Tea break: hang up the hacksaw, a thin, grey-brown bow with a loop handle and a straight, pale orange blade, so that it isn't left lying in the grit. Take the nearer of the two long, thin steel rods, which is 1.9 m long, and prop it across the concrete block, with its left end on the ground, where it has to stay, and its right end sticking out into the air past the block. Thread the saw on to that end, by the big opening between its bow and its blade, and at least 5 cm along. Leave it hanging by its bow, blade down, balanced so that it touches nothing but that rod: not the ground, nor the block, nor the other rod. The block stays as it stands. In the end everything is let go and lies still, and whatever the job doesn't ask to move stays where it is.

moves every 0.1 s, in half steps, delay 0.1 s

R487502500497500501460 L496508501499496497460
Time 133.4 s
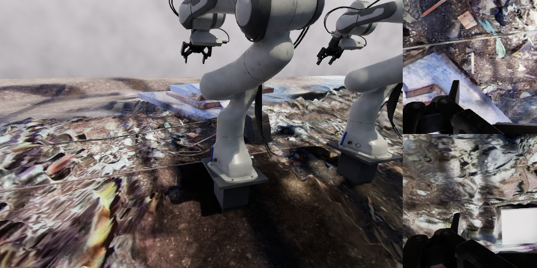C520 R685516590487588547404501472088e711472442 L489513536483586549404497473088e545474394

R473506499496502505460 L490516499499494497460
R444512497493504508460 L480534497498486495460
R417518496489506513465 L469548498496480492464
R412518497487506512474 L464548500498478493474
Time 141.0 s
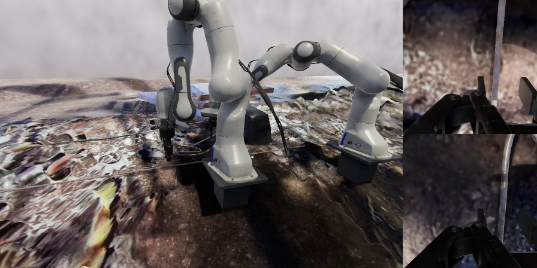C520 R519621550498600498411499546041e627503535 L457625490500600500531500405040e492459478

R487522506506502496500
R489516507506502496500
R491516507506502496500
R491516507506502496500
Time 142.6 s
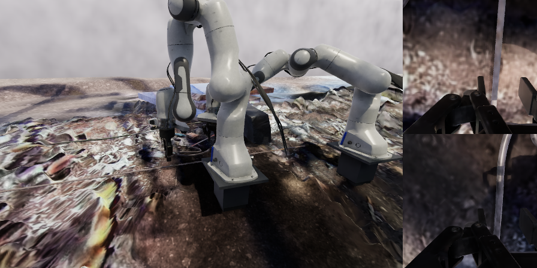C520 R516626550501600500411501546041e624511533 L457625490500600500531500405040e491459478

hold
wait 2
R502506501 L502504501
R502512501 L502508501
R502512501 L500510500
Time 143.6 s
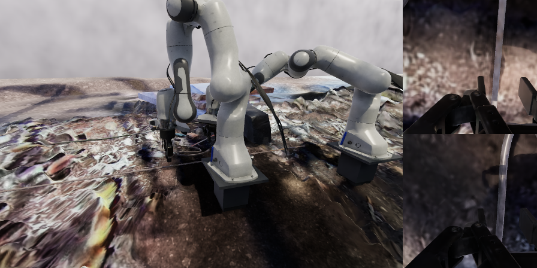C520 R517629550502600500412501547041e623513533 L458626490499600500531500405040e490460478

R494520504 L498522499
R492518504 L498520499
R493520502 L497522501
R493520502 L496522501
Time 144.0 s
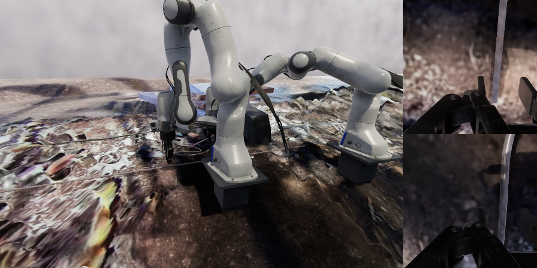C520 R517631551502600500412502547041e623515533 L458628490499600500531500405040e486462478

R491516501 L496520501
R490514503 L497522501
R490514503 L497524501
R490512503 L497520501
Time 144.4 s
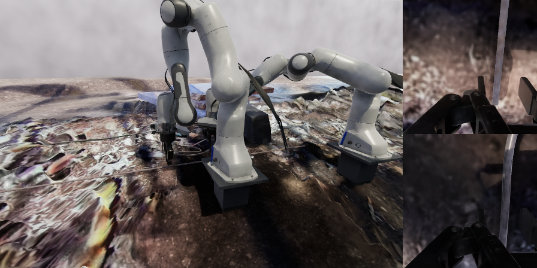C520 R517634551502600500412502547041e623516533 L458631490499600500532500405040e484464478

R491514501 L497522501
R491514501 L497522501
R491512501 L497518501
R489514500 L497520501
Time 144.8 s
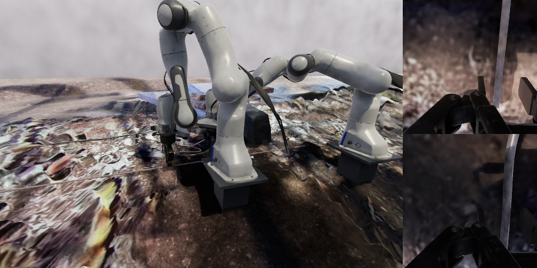C520 R517635551503600500412503547041e623518533 L458633490499600499532500405040e481466478

R489516502501498504500 L497520501
R489518502500498506500 L497518503
R489518502500498506500 L497514503
R491518501501498504500 L497510503
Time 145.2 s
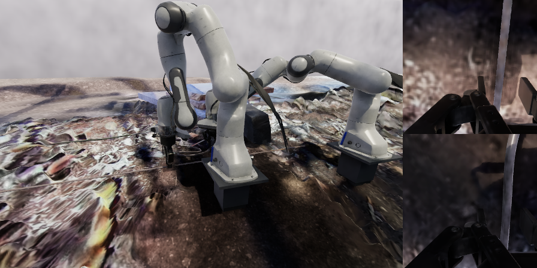C520 R517636551503600500412503548041e622519532 L458635490500600499532499405040e479468478

R500500500500500500500 L500500500500500500500
L500500500
hold
hold
R500500500500500500460 L500502500
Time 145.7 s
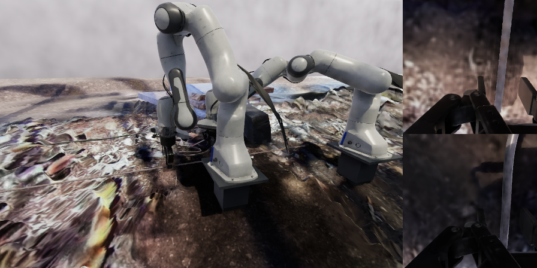C520 R517636551503600500412502547041e622519532 L458635490500600499532499405040e478468478

R500502500500500500460 L500504500
R500504500500500500463 L500506500
R501506498498500499473 L500508500
R499506497497500501482 L500510500501502498500
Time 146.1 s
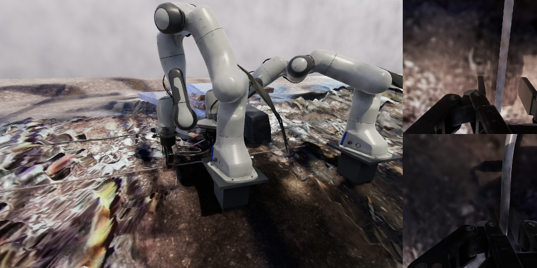C520 R517636551503600501412502547014e622519532 L458635490499600499532499405040e478468478

R499502496497500501491 L497510501
R501490496497500501491 L497508501
R501480496497500501491 L497506501
R501464496 L499506502
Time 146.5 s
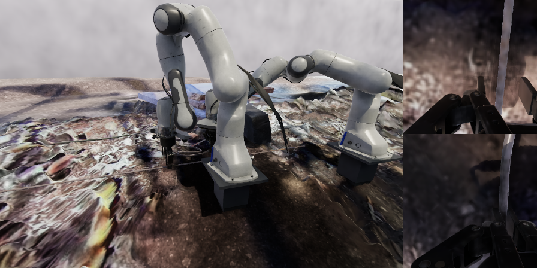C520 R517636551503600501412502547010e622519532 L458636490500600499531499405040e477469478

R503448497497502501491 L500504500
R503418497497504501491
R507392498497506501491
R510388495496506501491
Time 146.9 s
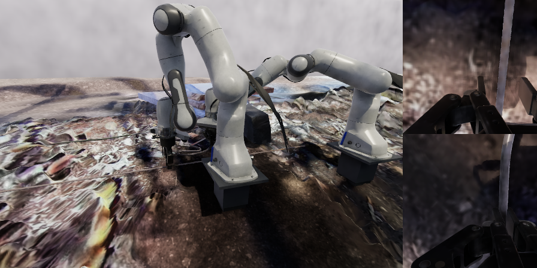C520 R516633552502600501412502548010e622517532 L458636490500600499531499405040e477469478

R515380495496508499491
R519378494496508499491
R519376494496508501491
R520402492496506501491
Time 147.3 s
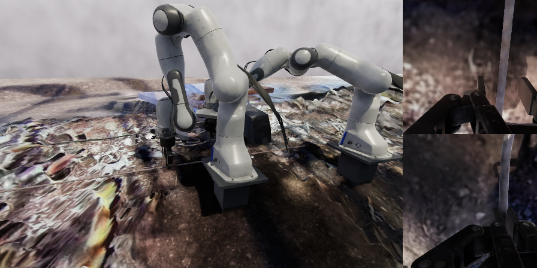C520 R515619553503600502414501551010e624509531 L458636490500600500531500405040e476470478

R522402493494508500491
R524400493494508500491
R524390493494510500491
R522406493496508501491
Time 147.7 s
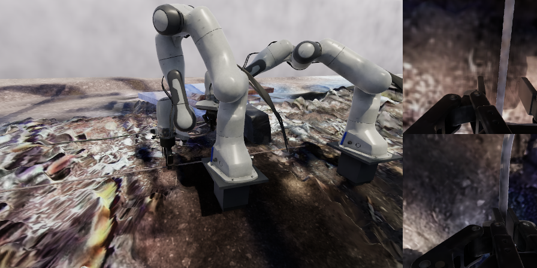C520 R516607553503600502416502554010e626501531 L458636490500600500531500405040e476470478

R527402497496510501491
R532398499496512501491
R538390501493514502491
R534408499495510502491
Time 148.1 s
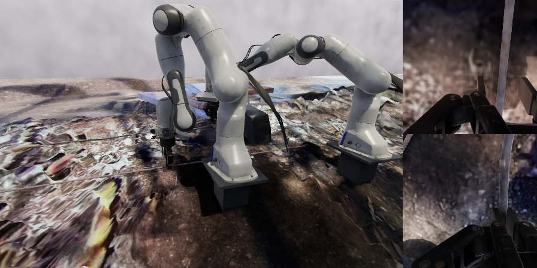C520 R517596554504600501418502558010e628495530 L458636490500600500531500405040e476470478

R541406504496514501491
R549406506496518501491
R554400508494522500491 Le494504494
R547418506496516501491 Le494504494
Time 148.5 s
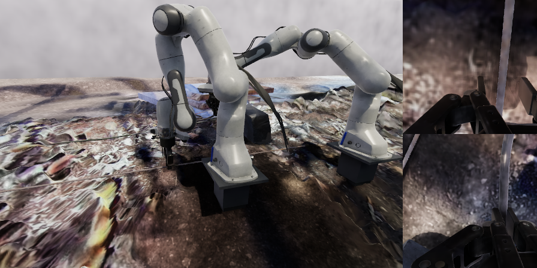C520 R521585556504600500423503563010e632488530 L458636490500600499531499405040e476470478

R554416510496518501491
R559416512496522501491 L501502504
R568410518496528501491 L499504502
R559426514496522501491 L500502500
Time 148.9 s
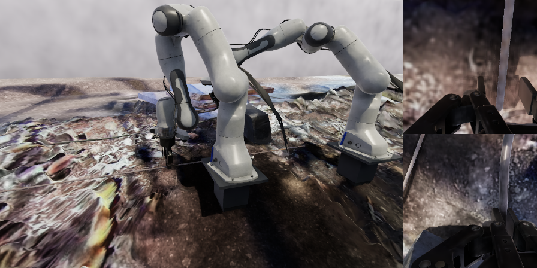C520 R526575560504600499430504571010e637481530 L457636490500600500531500405040e476470478

R564424516496522501491
R569424516496524501491
R576418518494528500491
R564432512495522502491
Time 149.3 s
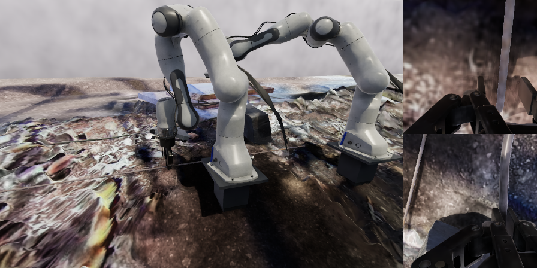C520 R533567564505600497439505579010e642475530 L458637490501600500531500405040e475470478

R569434514493524502491
R575436516491528501491
R584436519489532500491
R593438524487534500491
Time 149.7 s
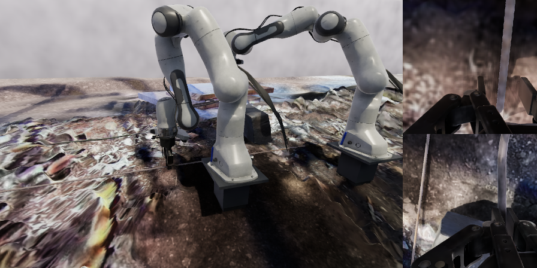C520 R541559568505600494449508586010e648469530 L458637490501600500531499405040e475470478

R599440526485536501491
R590448521487534502491
R593454520485534501491
R596460517483536500491
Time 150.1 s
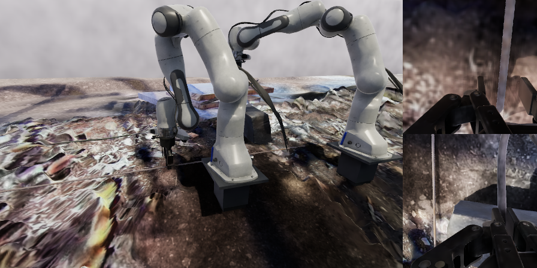C520 R552553574504599486465514593010e655464530 L457637490500600500531500405040e475470478

R585466511485532501491
R588466514483532500491
R592464515483534500491
R583466512485532501491
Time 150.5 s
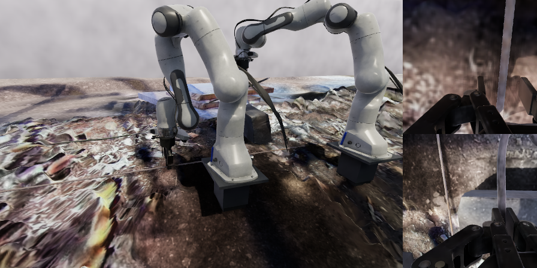C520 R564550579503597478480522595010e661461530 L457637490500600500531500405040e475470478

R586466515484534503491
R588464516482534502491
R579466511482532502491
R585468513482532504491
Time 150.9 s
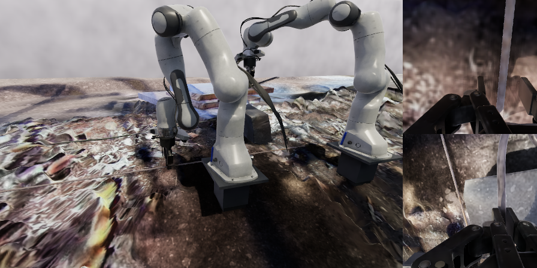C520 R575548584500595470496530595010e667458530 L457637490500600500531500405040e475470478

R586470513479534505491
R578472508483530505491
R581474510480532508491
R583476510478536509491
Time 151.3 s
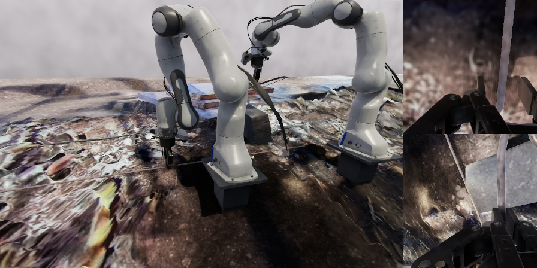C520 R586546588494592461510539591010e672456530 L457637490500600500531500405040e475470478

R571478504480530510491
R576480506479532512491
R580482507476532515491
R562484498480524514491
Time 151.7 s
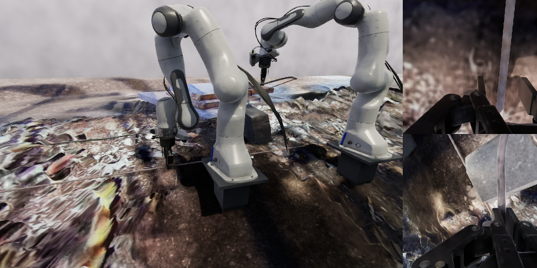C520 R597545592485587453523549584010e676455531 L457637490500600500531500405040e475470478

R567486502479526518491
R571488502476528521491
R581488505472532526491
R590490508469534527491
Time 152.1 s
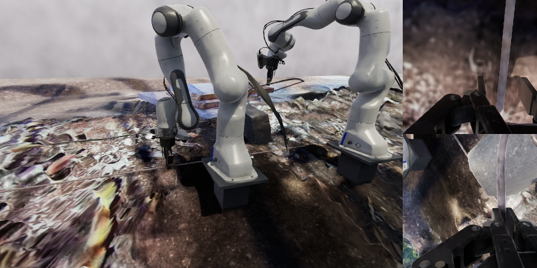C520 R607545595473580446531561573010e680454532 L457637490500600500531500405040e475470478

R592490511469536529491 Le494502492
R590490510469536527491 Le494502492
R583494510469536529491
R579498511470536530491 L494502506
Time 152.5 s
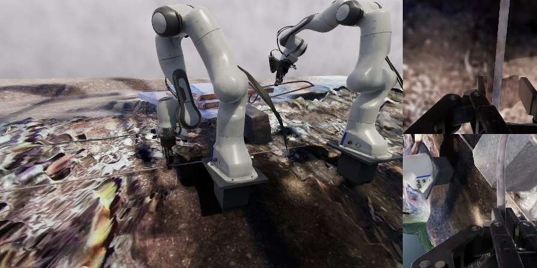C520 R621546598454566441536575556010e686454534 L458636489500600499531499405040e476470478

R574506513470534532491 L493504502
R571514514471534534491 L496506499
R567520515472534539491 L500506500
R563526514473534541491 L502506501
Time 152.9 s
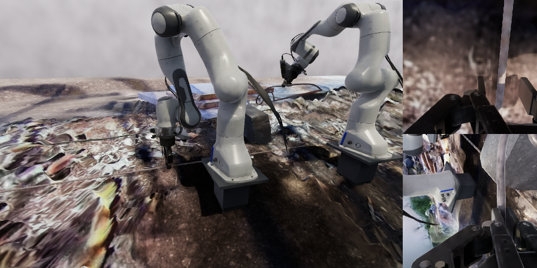C520 R634548601436550441534586537010e690456538 L457636490500600500531500405040e475470477

R559532514475532542491 L504506501
R555536513476532545491 L504506501
R551540512478530545491 L502504501
R547538512480530544491
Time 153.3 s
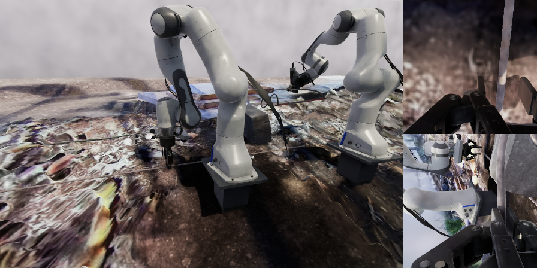C520 R644555604420530448523595520010e695461547 L458636490501600500531500405040e475471477

R533524509486522535491
R529516508489520532491
R523508508489518530491
R523502508490516528491
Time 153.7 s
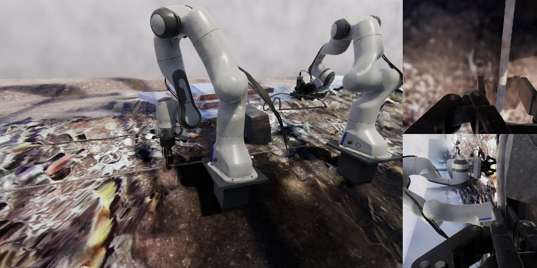C520 R650563605412513455510599510010e699468555 L457637490500600500531500405040e474471477

R521498507494514523491
R518498509495512521491
R516494510495510520491
R514492509496510518491
